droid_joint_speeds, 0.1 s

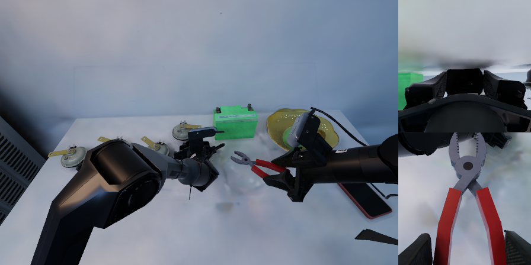R joints 8 65 -35 52 40 -80, 245 -139 169, 39 56 -73, 82 -57 0, 46. L joints -45 134 -74 -77 -49 39, 464 57 18, 86 16 -48, -16 99 5, 53. Camera 12 24 548, 70 1 -72, -2 -100 -4

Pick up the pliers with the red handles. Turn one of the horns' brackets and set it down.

[-0.10, -0.01, 0.02, 0.03, 0.06, -0.10, 0.56, -0.01, 0.09, -0.02, 0.06, -0.05, -0.10, 0.88]
